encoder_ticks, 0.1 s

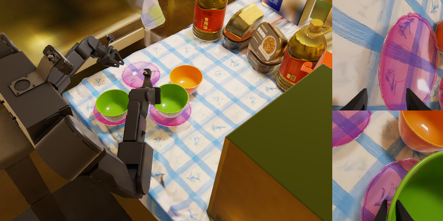R joints -23 1 43 -90 -1 -2 63, 464 69 110, 65 31 -70, 62 -75 24, 8. L joints 16 -20 17 75 57 4 -75, 478 358 70, 56 -49 -67, 25 -67 69, 40. Camera -105 -686 1169, 40 49 -77, 77 -63 1
1792,2054,2538,1023,2035,2022,2768,8,2231,1823,2242,2902,2702,2090,1197,40

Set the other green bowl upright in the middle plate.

1804,2052,2546,1083,2036,2018,2717,0,2231,1823,2242,2902,2702,2090,1197,39
